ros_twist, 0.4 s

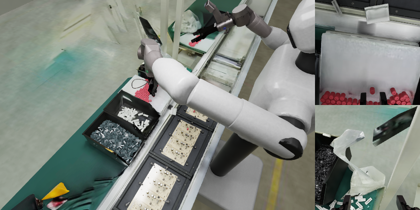R 468 -334 236, 77 24 -59, 28 -96 -3, 70. L 510 52 102, -6 -1 -100, -19 98 0, 20. Camera 180 570 829, 30 -51 -81, -86 -51 0

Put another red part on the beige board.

right_twist: {linear: {x: 0.000, y: 0.000, z: 0.000}, angular: {x: 0.00, y: 0.00, z: 0.00}}
right_gripper: {position: 0.070}
left_twist: {linear: {x: 0.002, y: 0.000, z: -0.049}, angular: {x: 0.00, y: -0.01, z: -0.02}}
left_gripper: {position: 0.021}
